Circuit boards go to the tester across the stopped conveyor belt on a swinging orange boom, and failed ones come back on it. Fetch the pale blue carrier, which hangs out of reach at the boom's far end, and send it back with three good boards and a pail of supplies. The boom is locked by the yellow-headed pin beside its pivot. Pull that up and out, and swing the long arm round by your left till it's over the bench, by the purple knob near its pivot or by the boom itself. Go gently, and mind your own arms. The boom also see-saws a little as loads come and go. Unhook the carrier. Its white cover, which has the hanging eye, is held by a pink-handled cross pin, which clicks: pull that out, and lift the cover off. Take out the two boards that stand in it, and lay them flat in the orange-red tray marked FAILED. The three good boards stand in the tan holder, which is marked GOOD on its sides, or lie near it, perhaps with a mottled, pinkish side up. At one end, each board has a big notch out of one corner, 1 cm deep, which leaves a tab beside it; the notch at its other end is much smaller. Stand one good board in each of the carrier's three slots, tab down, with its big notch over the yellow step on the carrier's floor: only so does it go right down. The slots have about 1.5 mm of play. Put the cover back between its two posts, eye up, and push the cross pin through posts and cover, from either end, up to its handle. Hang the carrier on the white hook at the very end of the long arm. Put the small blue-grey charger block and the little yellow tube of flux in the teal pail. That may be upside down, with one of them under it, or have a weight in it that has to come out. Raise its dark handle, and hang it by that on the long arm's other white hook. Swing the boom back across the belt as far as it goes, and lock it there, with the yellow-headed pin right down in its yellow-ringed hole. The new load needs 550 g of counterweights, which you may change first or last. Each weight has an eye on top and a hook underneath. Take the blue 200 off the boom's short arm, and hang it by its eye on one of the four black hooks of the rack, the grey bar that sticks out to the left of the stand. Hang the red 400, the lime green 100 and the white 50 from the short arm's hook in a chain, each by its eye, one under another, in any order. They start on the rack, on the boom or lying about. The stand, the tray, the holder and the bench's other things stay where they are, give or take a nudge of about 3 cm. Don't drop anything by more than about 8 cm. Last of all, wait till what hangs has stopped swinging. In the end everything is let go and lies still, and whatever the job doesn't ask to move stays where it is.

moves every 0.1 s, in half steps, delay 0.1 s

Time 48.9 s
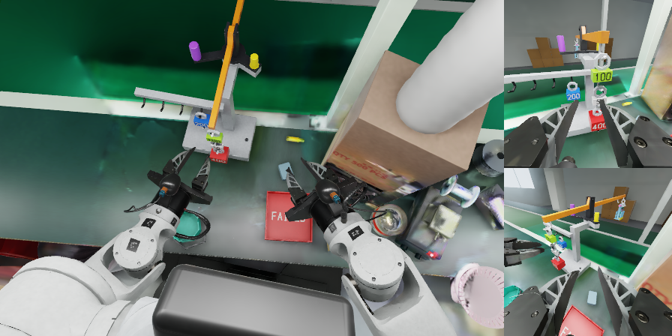C574 R523667300460544580589497546038e586636176 L472682312536527589592501462041e402631198

R442472626515518507500 L448392539489518508500
R445474627514516508500 L456402560488520510500
R454480623511514506500 L478422597491518510500
R462480620511514506500 L499446622493518509500
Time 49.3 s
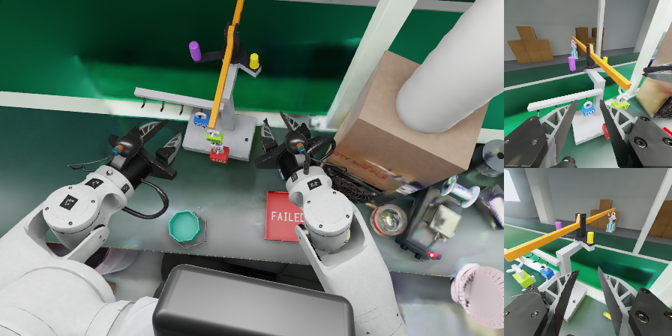C574 R511662328470533590595498532038e565656199 L460660322546540579586500450041e388614207

R471484600509512505500 L515464633495518509500
R476486583507508503500 L521474632497514507500
R484490560504506501500 L521482612497512507500
R489492542504504501500 L515480597499510508500
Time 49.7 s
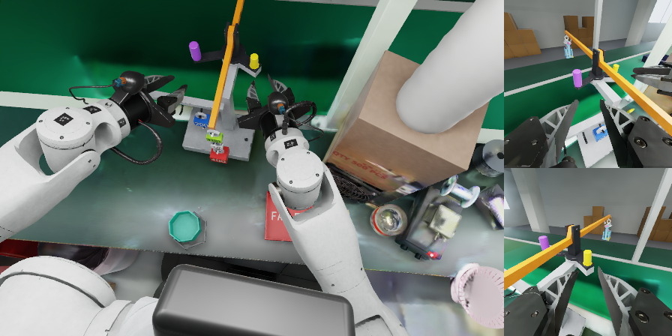C574 R506660346476528593597500525038e554660214 L463657342553547571581498441041e382613233

R493496519 L510478571503506504500
R499498506 L507476554504504499500
R498496502 L505488528
R498496502 L500490514
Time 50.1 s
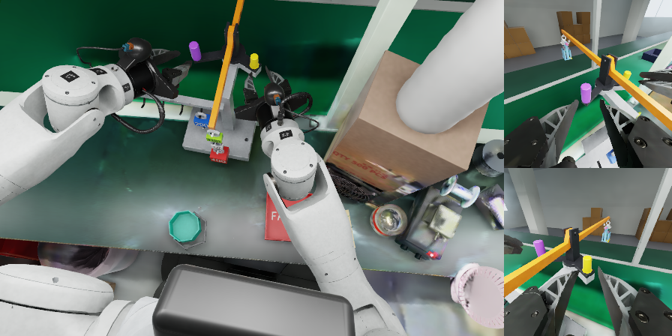C574 R504659351477526594597500524038e551660218 L465655357555550567577500437041e384614248

R500496502 L500496502
hold
hold
R494504521
R487510541
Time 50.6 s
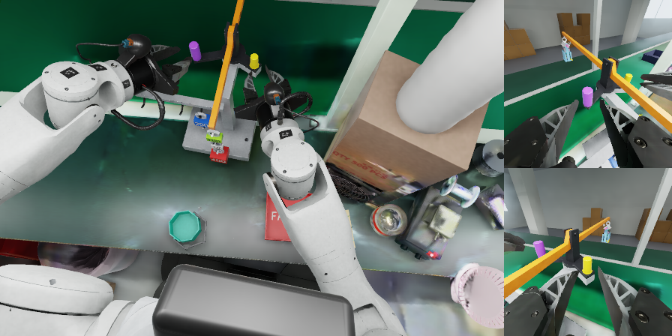C574 R504659351477526594597500524038e551660219 L465654358555549567577500437041e384614248

R485512545
R487512541
R494508521500500500463
R497502507500500500463
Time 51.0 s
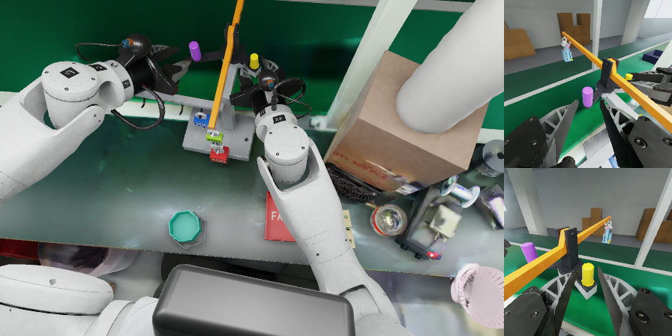C574 R502661359478526594597500523030e548659226 L465654358555549567577500437041e384614248

R498500500500500500478
R500500500500500500484
R500500500500500500484
R500500500500500500484
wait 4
R500490500
R500480500
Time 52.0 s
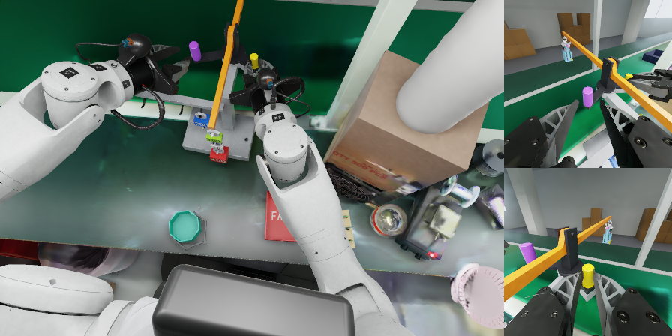C574 R501661360478526594597500523018e548659227 L465654358555550567577500437041e384614248

R500472500
R500468500
R500464500
R500460500
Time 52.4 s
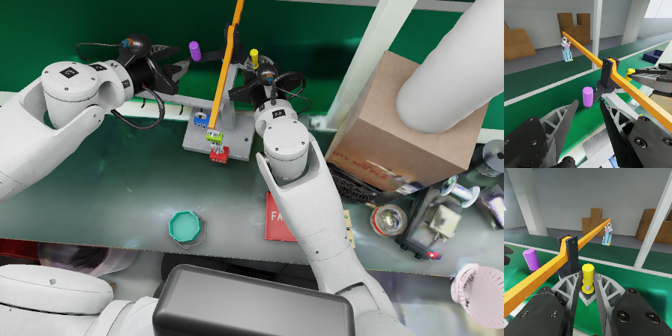C574 R501656360478526594597499523018e548659227 L465654358555550567577500437041e384614248

R502496475500498502490
R503534449500494502490
R503584422498492498490
R501602411498492498490
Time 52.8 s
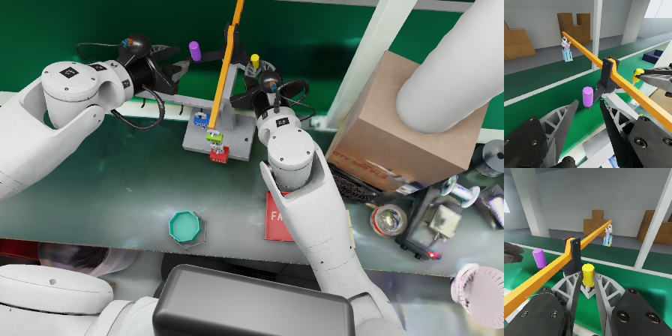C574 R502657353475524594597500525018e550660221 L465654358555550567577500437041e384614248

R500616405496490499490
R500612407496490501490
R499618411496490501490
R498624415496490499490
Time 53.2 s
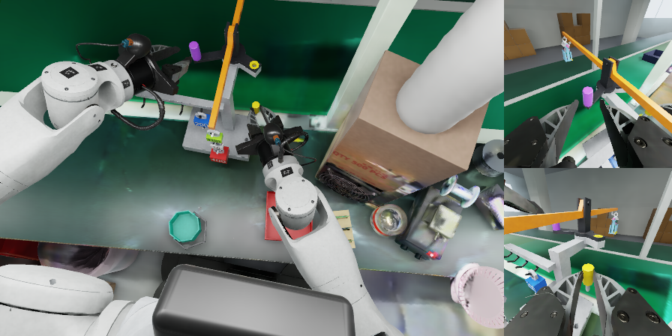C574 R502678336469524592595500532018e557659205 L465654358555550567577500437041e384614248

R486616456496492499490
R477604496496494499490
R473566533
R476542551
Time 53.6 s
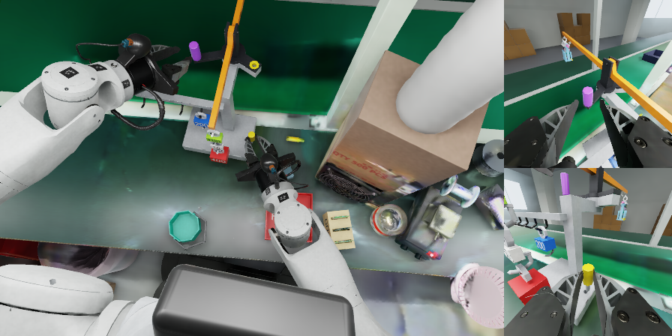C574 R499699330465526590593500536018e557659202 L465654358555550567577500437041e384614248

R486528537
R496532513
R500524500
R498506500
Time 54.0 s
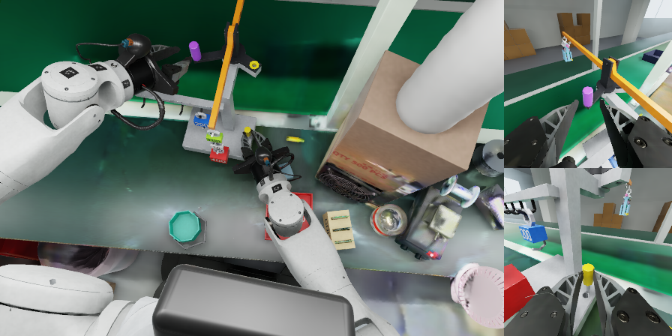C574 R497706335465526590593500536018e553660209 L465654358555550567577500437041e384614248

hold
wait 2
R494504499
R491508497496500501490
R495516497
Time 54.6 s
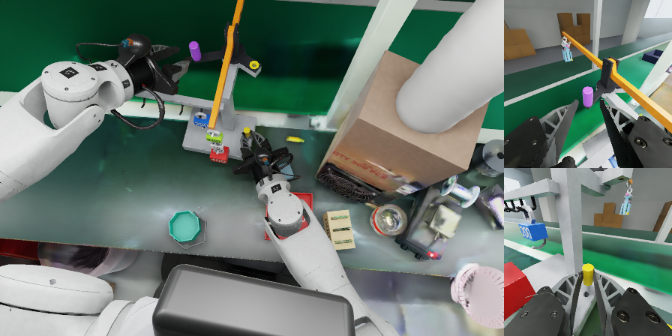C574 R497706335465526590593500536018e553660209 L465654358555550567577500437041e384614248

R500520498
R500524498
R500524500
R500524500
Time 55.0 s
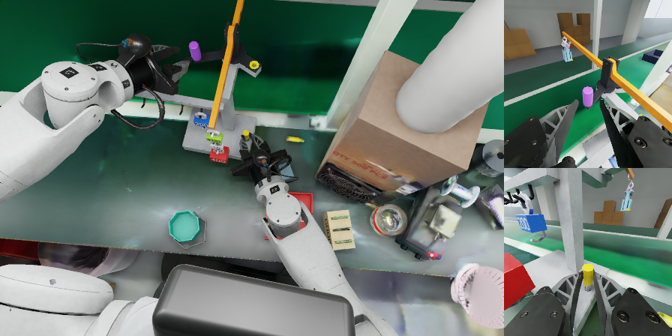C574 R496710335465528590593501536018e552660210 L465654358555550567577500437041e384614248

R500524500
R500514500
R500504500
hold
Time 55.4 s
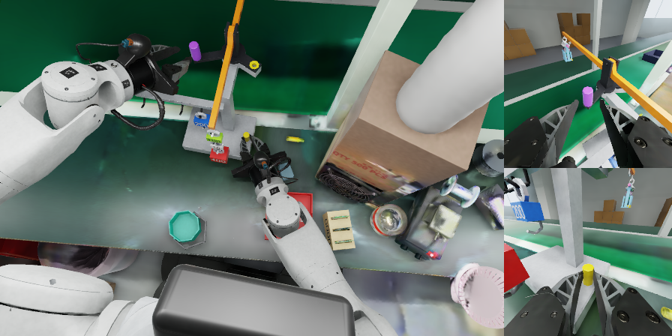C574 R496714335465528589593501536018e551660212 L465654358555550567577500437041e384614248

hold
R500500498500500500520 L508506509
R500500498500500500520 L515514518
R507494481500500500516 L525518526
R514490463 L528518532
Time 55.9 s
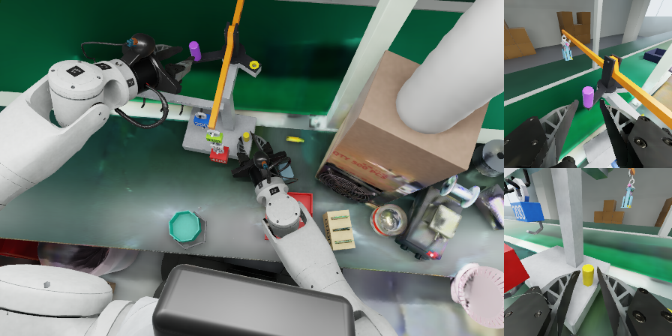C574 R496713334465527590593501536035e552660210 L467657360554550567577501437041e386618250

R535482429494498499500 L525512526
R551470406491496497500 L520508521
R563454394489488496500 L510504512500500500460
R566450389485480494500 L505500503500500500460
